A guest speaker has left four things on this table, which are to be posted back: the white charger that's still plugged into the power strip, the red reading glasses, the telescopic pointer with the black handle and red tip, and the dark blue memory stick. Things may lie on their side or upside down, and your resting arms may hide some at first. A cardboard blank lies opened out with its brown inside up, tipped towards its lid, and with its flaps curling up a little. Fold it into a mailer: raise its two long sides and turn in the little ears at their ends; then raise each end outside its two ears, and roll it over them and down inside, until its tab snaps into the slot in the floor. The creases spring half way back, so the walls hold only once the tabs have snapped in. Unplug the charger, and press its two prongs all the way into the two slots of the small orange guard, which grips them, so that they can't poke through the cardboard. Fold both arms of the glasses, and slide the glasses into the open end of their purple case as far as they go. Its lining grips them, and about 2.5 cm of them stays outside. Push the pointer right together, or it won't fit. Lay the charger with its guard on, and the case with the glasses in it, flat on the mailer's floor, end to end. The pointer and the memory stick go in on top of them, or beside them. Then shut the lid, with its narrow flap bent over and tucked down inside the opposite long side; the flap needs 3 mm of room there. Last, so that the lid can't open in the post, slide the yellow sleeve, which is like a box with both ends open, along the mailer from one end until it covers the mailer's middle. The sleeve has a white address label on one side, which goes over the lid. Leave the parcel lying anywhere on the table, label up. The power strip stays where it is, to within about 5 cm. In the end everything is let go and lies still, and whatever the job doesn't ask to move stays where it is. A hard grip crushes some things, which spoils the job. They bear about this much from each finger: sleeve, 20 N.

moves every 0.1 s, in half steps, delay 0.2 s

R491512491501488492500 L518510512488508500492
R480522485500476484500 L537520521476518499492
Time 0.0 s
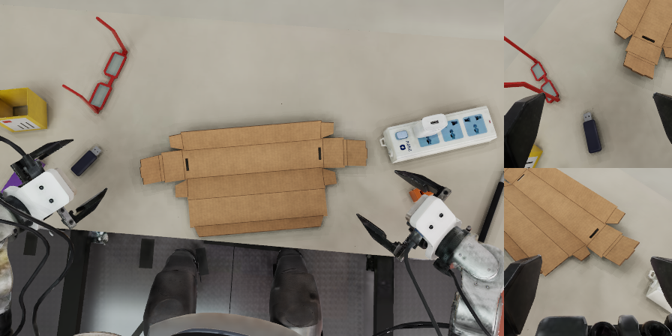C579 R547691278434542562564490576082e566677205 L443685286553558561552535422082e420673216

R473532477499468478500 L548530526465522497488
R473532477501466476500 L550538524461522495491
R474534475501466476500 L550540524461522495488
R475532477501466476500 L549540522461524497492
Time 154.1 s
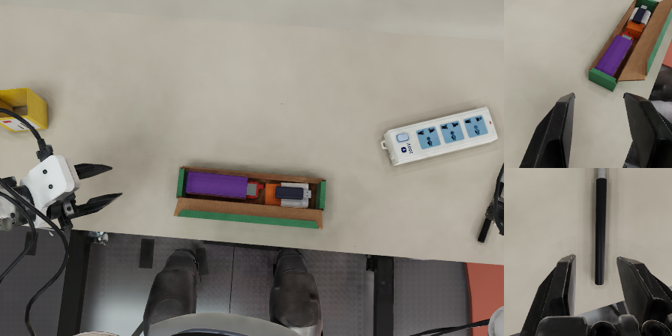C579 R598704272509597524592501461030e572640232 L455680279576557532541498409036e414657219

hold
hold
hold
hold
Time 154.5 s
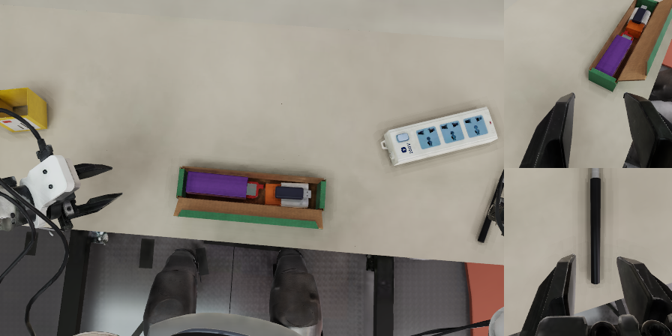C579 R599703271510597523592500460030e572640231 L455680279576557532541498409036e414657219

R503520506
R505534509
R510536515
R508520513
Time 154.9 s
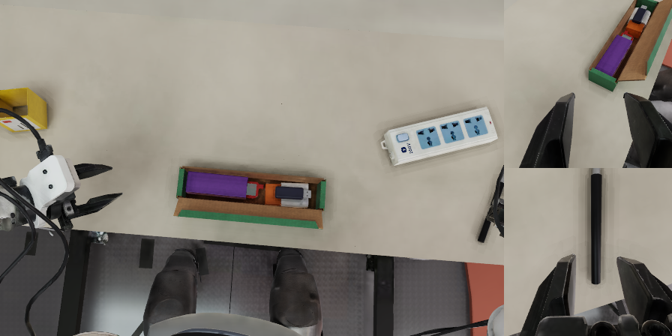C579 R599706271510597522592500460030e572641232 L455680279576557532541498409036e414657219

R507516509
R507516507
R505520507502502500500e499526504
R505516507e500526502
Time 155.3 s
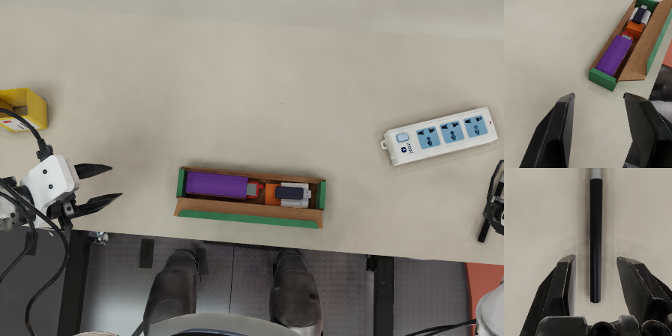C579 R600710273510597522592500460030e571645235 L455680279576557532541498409036e414657219

R505510509
R504506514
R503512508
R503510506
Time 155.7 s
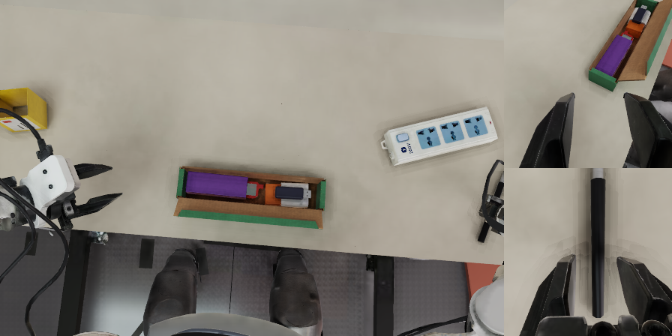C579 R600714274510597523591501459030e570649236 L455680279576557532541498409036e414657219

R504504503
hold
hold
hold
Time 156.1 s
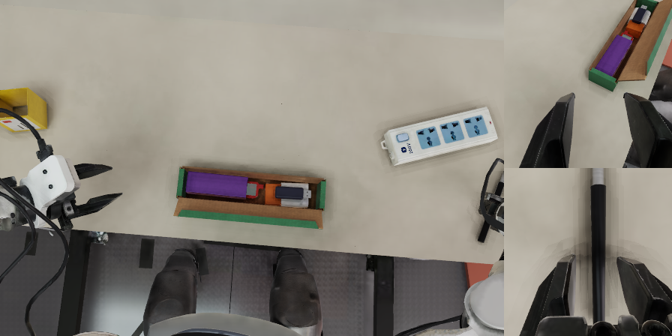C579 R601715275510597524591501459030e570650237 L455680279576557532541498409036e414657219

R500502500498500498470
R500502498498500498470
R499502496498500498485
R499504496498500500492
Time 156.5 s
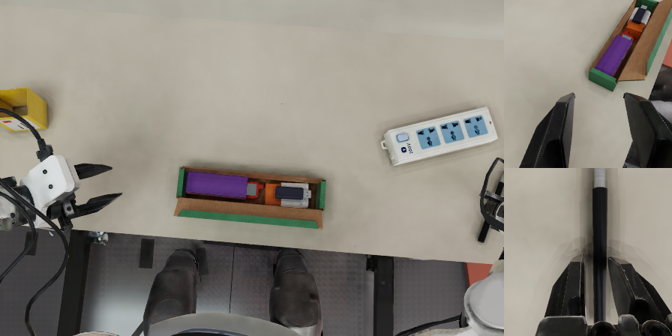C579 R600715275510596524591501459013e570651238 L455680279576557532541498409036e414657219

R499502496498502500492
R501502496498502500492
R497502496
R499502496
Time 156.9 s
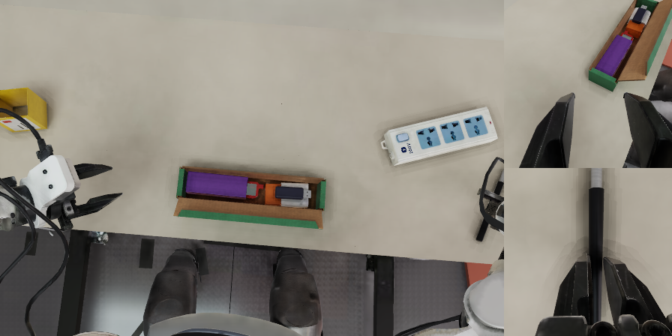C579 R601715275510596524591500459009e570650238 L455680279576557532541498409036e414657219

R499502496
hold
hold
R500474498
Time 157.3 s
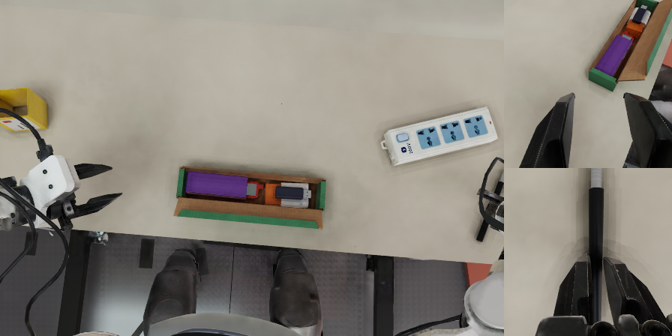C579 R601715275511596524591500459009e570650238 L455680279576557532541498409036e414657219

R500446498
R497422504
R499414510
R474434520506482501492 L496486499498498484500
R450456533509466505492 L491472495496496468500
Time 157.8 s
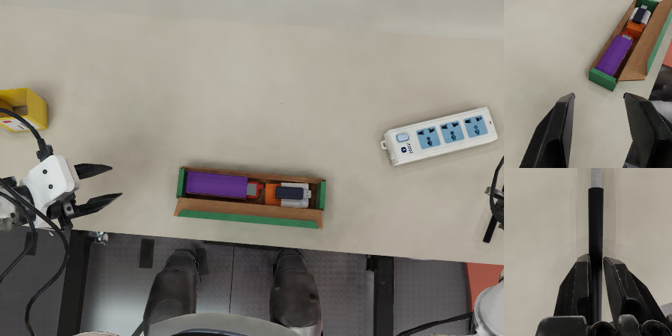C579 R600706274510597522591500458009e570645236 L455680279576557532541498409036e414657219

R456476530509470505492 L492474497498496472500
R449474539513468504492 L492470497498496470500
R444468546515462504492 L491464495497494464500
R453470543515470504492 L492470497498494470500
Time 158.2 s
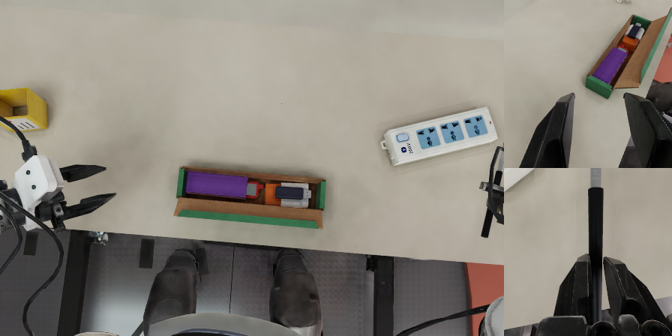C579 R594700276504597524596503471009e571640234 L453677279582547533542491410036e414659218

R449470543515466504492 L492468497498494468500
R438468547517460506492 L491464495497494464500
R425462554519452506492 L487458494496494456500
R422460553519452508492 L487456492496494454500
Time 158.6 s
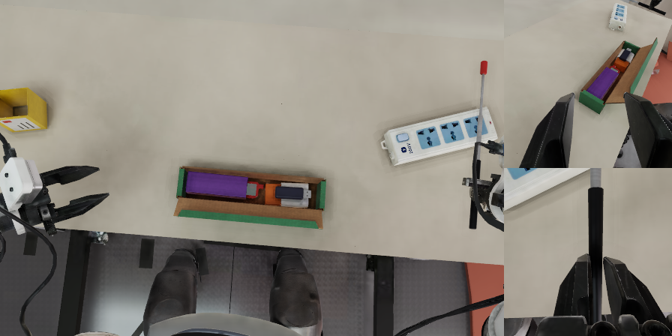C579 R587698280498596527599506486009e571639233 L452673278587535536543483411036e415662216

R422460551519450508492 L487456494496494452500
R418460549519450508492 L487454492496494452500
R418462547519448508492 L485454492496494452500
R417460543521448507492 L485454492496494452500
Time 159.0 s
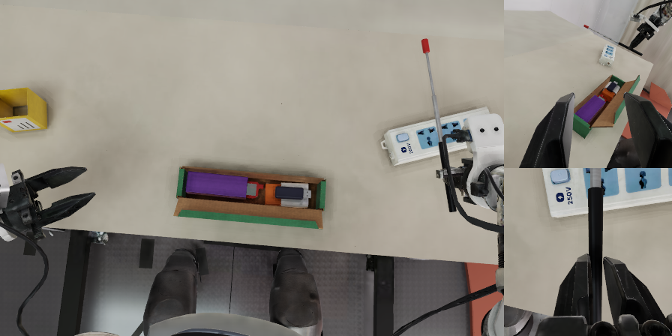C579 R574694286484594530598511516009e570637235 L448666277591509540541468415036e416665214

R416460539521448509492 L491468495498496468500
R414460538521448509492 L497482496500498484500
R412462534519448510492 L500492498
R411462530521448509492 L502496498
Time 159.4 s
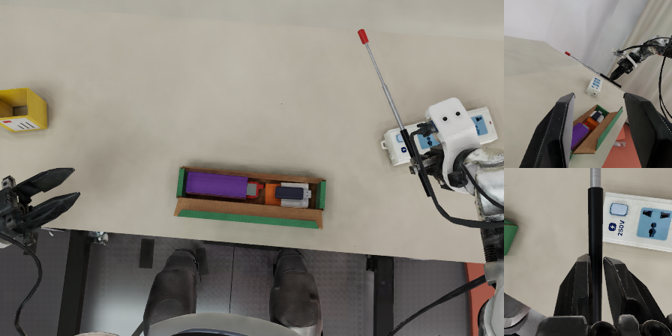C579 R561691291471591530589514543009e569636237 L446660276589489544536457417036e418668213

R413462526521448509492 L504496497
R410460522521448509492 L504498497
R410462518521448509492
R409462516522448511492
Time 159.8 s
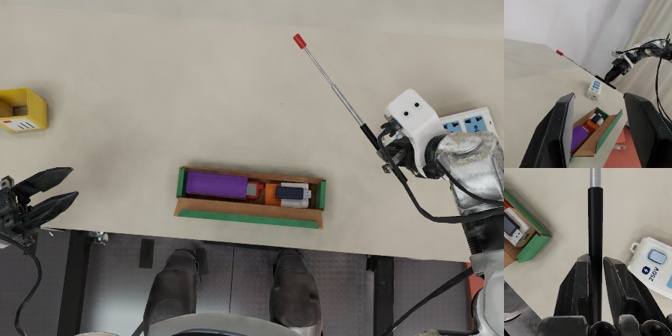C579 R548689293459588525573515567009e567636240 L446659276589488545536457417036e418668213

R411464512520448511492
R410464508522448511492
R410464504522448511492
R409464500522448511492
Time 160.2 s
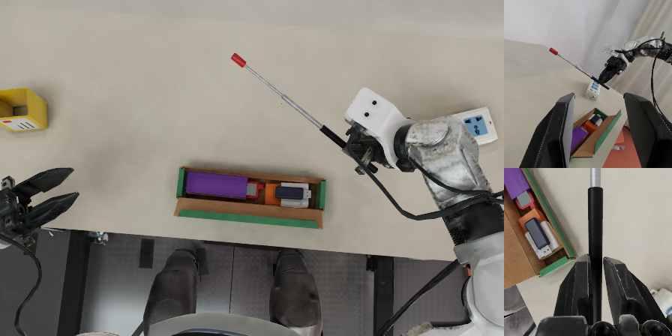C579 R534687294449584517551513585009e565637243 L446659276589488544535457417036e418668213

R409466498520448511492
R410466494520448511492
R414466493520450511492
R427468496520458511492 Le496490499
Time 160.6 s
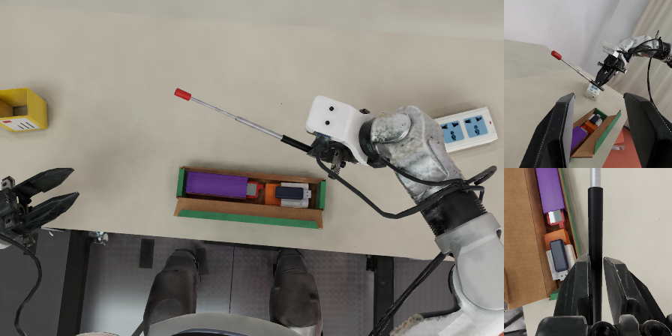C579 R521686292441581506524510596009e562638247 L446659276589488544535457417036e418668212

R437468498517464510492 Le496490499
R458468502515476508492
R464470501513480508492 L498496502
R462470501513480508492
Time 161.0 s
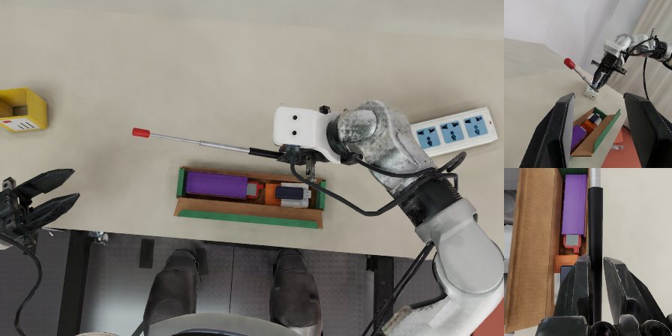C579 R511685290438579497503506600009e558639251 L446659276589488544535457417036e417667212

R460470501513480508492
R466470503511482509492
R468470502511484509492
R468470502511484509492
